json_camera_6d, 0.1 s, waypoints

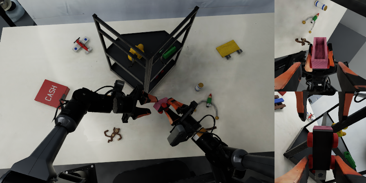R 116 52 714, -63 -65 43, 33 -72 -61, 38. L 44 48 680, 89 6 44, 34 -73 -59, 55. Camera 874, -1 -31 -95
{"right": {"position": [0.116, 0.052, 0.714], "rotation": [-0.704, 0.239, -0.669, 0.330, -0.724, -0.606], "gripper": 0.038}, "left": {"position": [0.044, 0.048, 0.680], "rotation": [-0.288, -0.680, 0.674, 0.342, -0.730, -0.591], "gripper": 0.055}}

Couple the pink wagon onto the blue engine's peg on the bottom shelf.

{"right": {"position": [0.116, 0.051, 0.714], "rotation": [-0.703, 0.241, -0.669, 0.331, -0.722, -0.607], "gripper": 0.027}, "left": {"position": [0.052, 0.046, 0.685], "rotation": [-0.310, -0.679, 0.666, 0.338, -0.733, -0.590], "gripper": 0.055}}
